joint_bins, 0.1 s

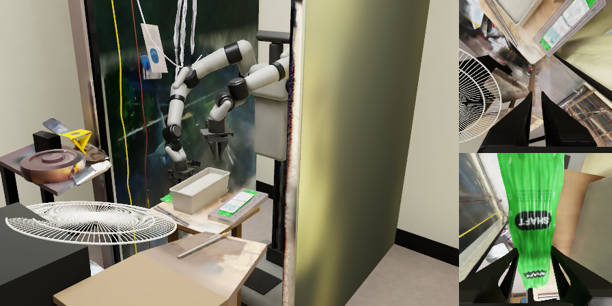R joints -62 36 -92 -73 -65 -41 -20, 379 -175 9, -2 12 -99, -12 99 12, 54. L joints -92 28 -88 -56 12 -16 -74, 536 166 288, 0 1 -100, -83 56 0, 16. Camera 1645 1198 853, -71 -62 -34, -66 75 0

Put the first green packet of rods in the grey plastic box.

128 128 128 127 129 128 127 38 128 128 128 128 128 128 128 47
